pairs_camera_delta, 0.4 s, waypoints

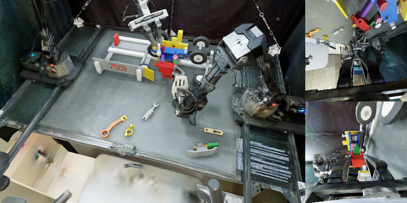R 103 -136 856, -2 -81 58, 4 58 81, 38. L 21 -223 737, 38 89 23, 87 -43 22, 10. Camera 708, -1 -59 -81

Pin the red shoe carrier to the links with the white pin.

R: position x=+0 y=+0 z=+0 rotation rx=+0.1 ry=+0.0 rz=+0.0 grip=-14 | L: position x=+13 y=-26 z=+29 rotation rx=-2.4 ry=-1.1 rz=-1.0 grip=-10
